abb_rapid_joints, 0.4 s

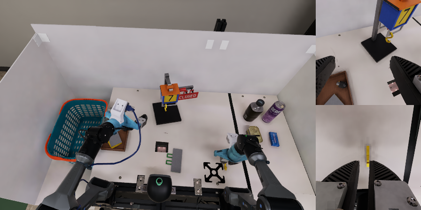R joints -3 66 -35 2 63 2, 158 -287 63, 1 2 -100, -5 -100 -2, 16. L joints -14 55 -45 -21 31 22, 305 175 232, 75 -36 -56, -39 -92 7, 96. Camera -142 44 952, 57 2 -82, 6 -100 1
T_ROB_R: MoveAbsJ [-2.6,66.1,-35.1,1.6,63.2,1.9], vmax, fine, tool0;
T_ROB_R: g_MoveTo 16.2;
T_ROB_L: MoveAbsJ [-14.3,55.5,-45.3,-21.4,30.7,21.9], vmax, fine, tool0;
T_ROB_L: g_MoveTo 96.3;

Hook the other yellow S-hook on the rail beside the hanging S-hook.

T_ROB_R: MoveAbsJ [-3.5,67.0,-34.8,0.7,64.9,2.0], vmax, fine, tool0;
T_ROB_R: g_MoveTo 17.1;
T_ROB_L: g_MoveTo 96.6;
